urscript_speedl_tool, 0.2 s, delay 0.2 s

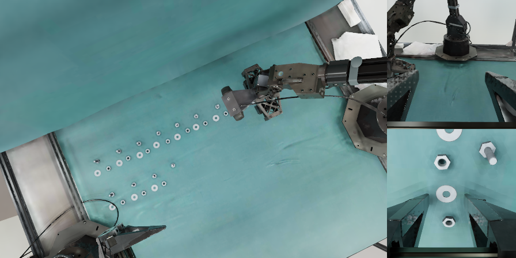R 191 745 172, 1 100 0, -43 1 90, 33. L -45 453 -161, 89 -3 45, 45 0 -89, 62. Camera 760, 0 99 11, 100 0 0

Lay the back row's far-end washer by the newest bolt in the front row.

speedl(in_tool([-0.002, 0.001, 0.007, 0.00, 0.00, 0.00]), a=5) # right
rq_move(118) # right
speedl(in_tool([0.000, 0.000, 0.000, 0.00, 0.00, 0.00]), a=5) # left
rq_move(0) # left
